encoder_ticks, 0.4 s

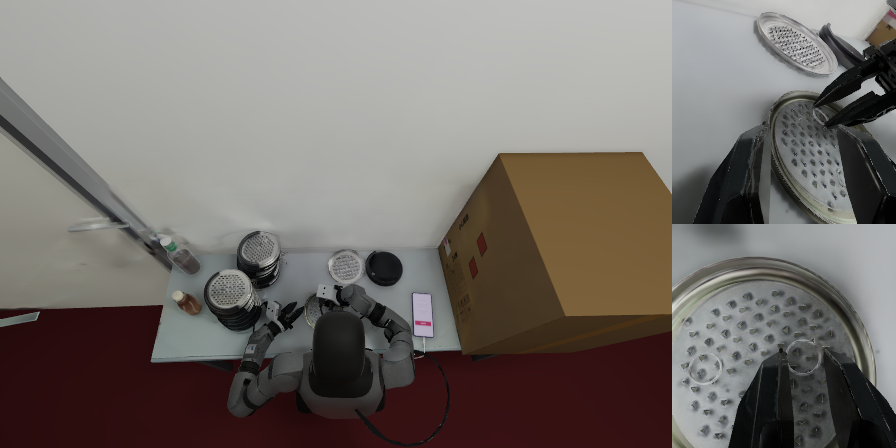R joints -48 -16 46 -3 7 58 42, 257 61 29, 9 61 -79, 99 -14 0, 19. L joints 21 47 0 -14 -57 7 -32, 225 151 62, 72 -65 -23, -49 -72 49, 35. Camera -81 24 1197, 50 0 -87, 1 -100 1
1501,1867,2569,2017,2123,2703,2522,19,2291,2581,2053,1888,1399,2132,1679,35

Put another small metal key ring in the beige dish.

1516,1871,2577,2049,2118,2666,2518,34,2291,2581,2053,1888,1399,2132,1679,36
